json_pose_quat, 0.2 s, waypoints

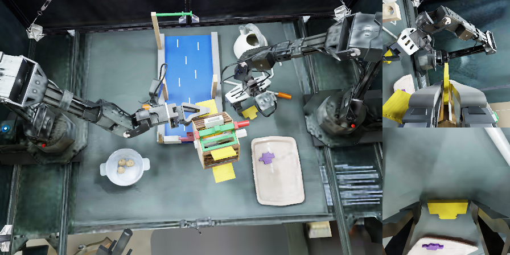R 58 -185 14, -36 -16 -92, 41 -91 -1, 64. L -19 -24 209, 20 -98 0, -13 -3 99, 6. Camera -316 27 970, 32 -1 -95, -6 -100 -1
{"right": {"position": [0.058, -0.185, 0.014], "rotation": [0.040, 0.957, 0.208, -0.198], "gripper": 0.064}, "left": {"position": [-0.019, -0.024, 0.209], "rotation": [0.696, 0.708, 0.021, 0.117], "gripper": 0.006}}

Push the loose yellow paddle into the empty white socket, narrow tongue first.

{"right": {"position": [0.055, -0.190, 0.010], "rotation": [0.049, 0.955, 0.212, -0.202]}, "left": {"position": [-0.019, -0.024, 0.208], "rotation": [0.696, 0.709, 0.021, 0.117], "gripper": 0.000}}
